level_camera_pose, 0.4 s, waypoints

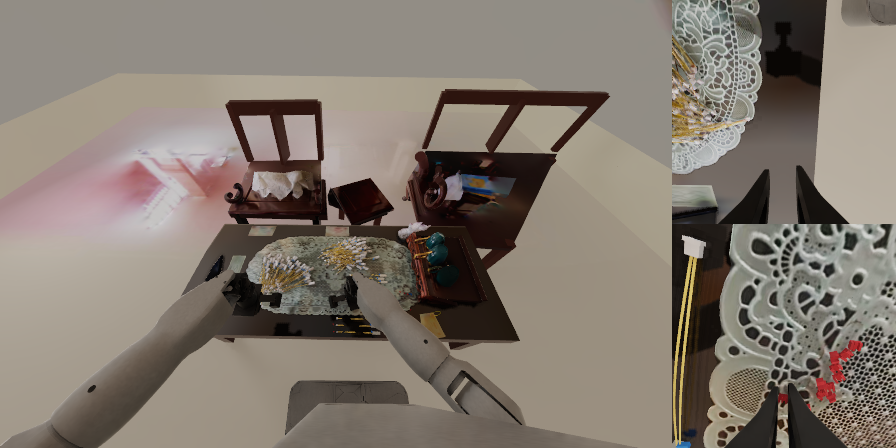R 79 901 289, 1 100 -1, -25 1 97, 7. L -277 740 220, 0 100 -1, -3 -1 -100, 17. Base. Camera 914, 0 78 63, 100 0 0
R520725322501600499475501597007 L431685305500600499497499400017 B500500500

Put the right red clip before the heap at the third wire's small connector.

R519724322500600499475501597000 L431685305500600499497499400018
